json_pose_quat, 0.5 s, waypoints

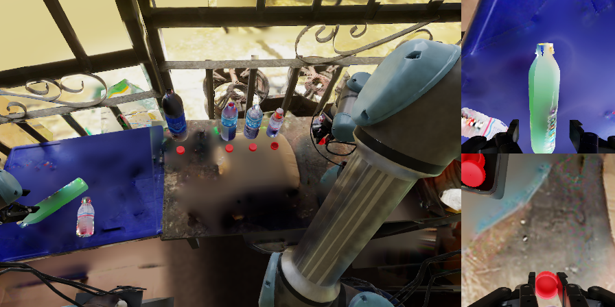R 557 -402 36, 0 0 -100, 11 99 0, 28. L 332 562 77, 24 -31 -92, 78 63 -1, 64. Camera 78 8 867, 46 -6 -89, -4 -100 5
{"right": {"position": [0.557, -0.402, 0.036], "rotation": [0.001, -0.055, -0.998, 0.000], "gripper": 0.028}, "left": {"position": [0.332, 0.562, 0.077], "rotation": [0.181, 0.420, 0.885, -0.091], "gripper": 0.064}}

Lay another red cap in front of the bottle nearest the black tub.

{"right": {"gripper": 0.000}, "left": {"position": [0.333, 0.565, 0.073], "rotation": [0.180, 0.420, 0.885, -0.089], "gripper": 0.063}}
